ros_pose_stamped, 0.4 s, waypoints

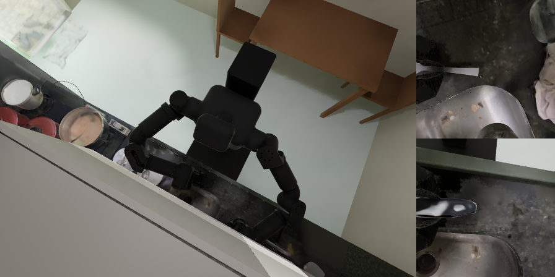R 262 31 55, -3 30 -95, 100 9 0, 30. L 465 280 60, 24 -11 -96, -38 -92 1, 9. Camera 280 71 1357, -22 -12 -97, -47 88 0
right_pose: {position: {x: 0.2616, y: 0.0310, z: 0.0549}, orientation: {x: -0.666, y: -0.731, z: -0.100, w: 0.112}}
right_gripper: {position: 0.0303}
left_pose: {position: {x: 0.4650, y: 0.2803, z: 0.0597}, orientation: {x: 0.972, y: -0.193, z: 0.129, w: 0.030}}
left_gripper: {position: 0.0088}

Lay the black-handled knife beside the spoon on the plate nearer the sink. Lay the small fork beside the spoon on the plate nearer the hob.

right_pose: {position: {x: 0.2950, y: -0.0812, z: 0.0571}, orientation: {x: -0.479, y: -0.865, z: -0.071, w: 0.129}}
right_gripper: {position: 0.0000}
left_pose: {position: {x: 0.3719, y: 0.2035, z: 0.0641}, orientation: {x: 0.894, y: -0.411, z: 0.165, w: 0.064}}
left_gripper: {position: 0.0000}
